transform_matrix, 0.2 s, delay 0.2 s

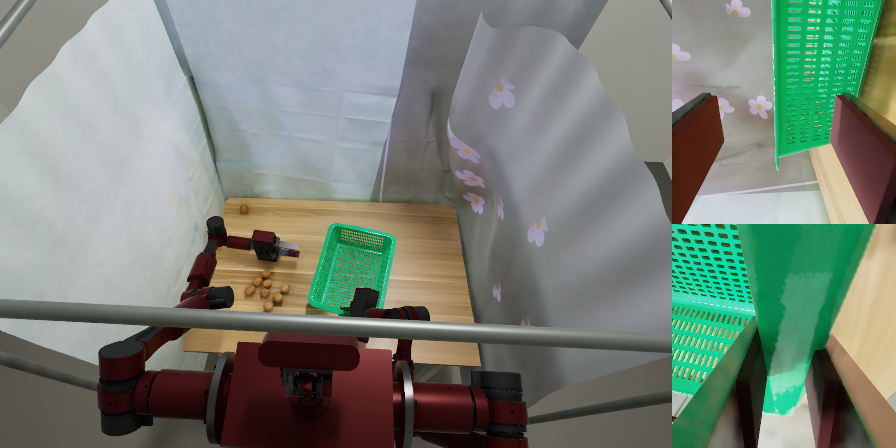R 320 -68 100, 29 49 -82, -95 21 -22, 15. L 542 118 103, -9 -100 0, 0 0 -100, 50. Camera -97 -39 1393, 51 1 -86, 5 -100 2
right matrix: -0.060 -0.954 0.295 0.320 -0.846 0.205 0.492 -0.068 -0.530 -0.220 -0.819 0.100; gripper: 0.015
left matrix: -0.996 -0.001 -0.092 0.542 0.092 0.002 -0.996 0.118 0.001 -1.000 -0.001 0.103; gripper: 0.050

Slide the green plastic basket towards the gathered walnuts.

right matrix: -0.031 -0.961 0.275 0.304 -0.846 0.171 0.504 -0.048 -0.532 -0.217 -0.818 0.100; gripper: 0.000
left matrix: -0.996 0.006 -0.092 0.542 0.092 0.004 -0.996 0.120 -0.006 -1.000 -0.005 0.102
